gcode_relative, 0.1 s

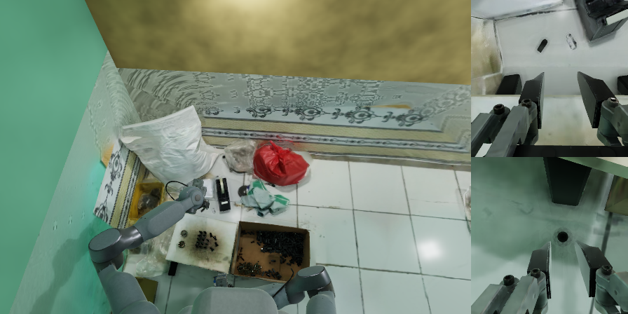R 219 72 45, 37 8 -93, 21 -98 0, 24. L 555 192 173, 24 -3 -97, -13 -99 0, 31. Camera 53 -2 1568, 49 3 -87, 5 -100 0

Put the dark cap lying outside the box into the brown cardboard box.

T1 G91 G1 X1.9 Y-0.7 Z-8.9 A0.0 B0.0 C0.0 S25.0
T2 G91 G1 X0.0 Y0.0 Z0.0 A0.0 B0.0 C0.0 S31.1
